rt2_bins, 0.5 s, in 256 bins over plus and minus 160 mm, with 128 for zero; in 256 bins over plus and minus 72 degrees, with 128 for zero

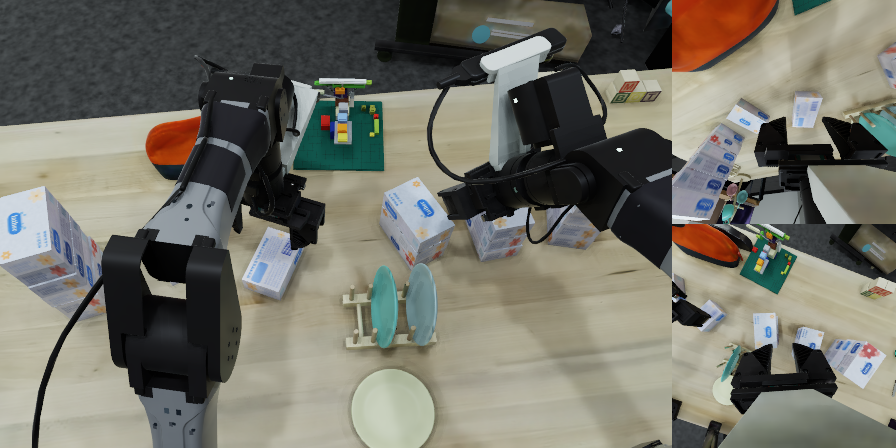R 388 -131 168, 50 21 -84, 38 -92 0, 42. L 404 148 83, -2 4 -100, -42 -91 -2, 80. Camera 19 90 768, 49 -5 -87, -11 -99 0

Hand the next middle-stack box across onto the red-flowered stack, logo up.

0 128 128 128 128 128 128 140 128 128 128 128 128 128 34
